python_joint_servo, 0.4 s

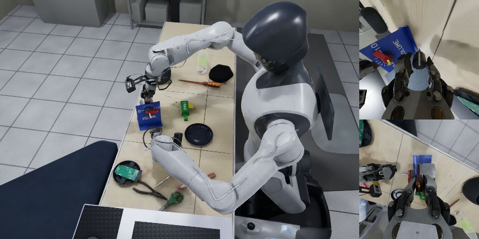R joints 34 -81 -32 -56 37 14 66, 587 -64 187, 28 14 -95, 41 -91 -1, 15. L joints 25 -49 -25 -86 150 -22 39, 527 67 61, 33 -70 -63, 4 68 -73, 34. Camera 291 835 1122, 9 -64 -76, -99 -15 1
right.servo_j([0.598, -1.407, -0.559, -0.979, 0.648, 0.248, 1.144])
right.gripper.move(0.015)
left.servo_j([0.428, -0.853, -0.432, -1.504, 2.626, -0.381, 0.677])
left.gripper.move(0.034)

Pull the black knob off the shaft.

right.servo_j([0.596, -1.408, -0.568, -0.975, 0.640, 0.253, 1.143])
right.gripper.move(0.000)
left.servo_j([0.256, -0.886, -0.296, -1.492, 2.804, -0.444, 0.851])
left.gripper.move(0.000)
